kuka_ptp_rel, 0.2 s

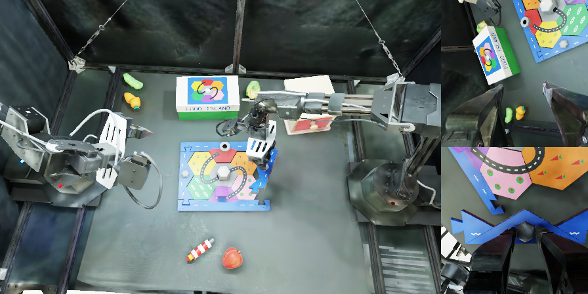R joints -18 17 8 20 78 -5, 42 -101 93, -38 -11 -92, 88 -33 -33, 22. L joints -32 -30 29 41 82 -10, 0 199 280, 47 -48 -74, -73 26 -63, 47. Camera -271 19 890, 41 1 -91, 5 -100 1

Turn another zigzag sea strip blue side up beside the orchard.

R: PTP_REL {A1 2.00, A2 -0.10, A3 1.04, A4 -3.17, A5 -2.36, A6 -1.22}
R: GRIP(0.0)
L: GRIP(48.0)
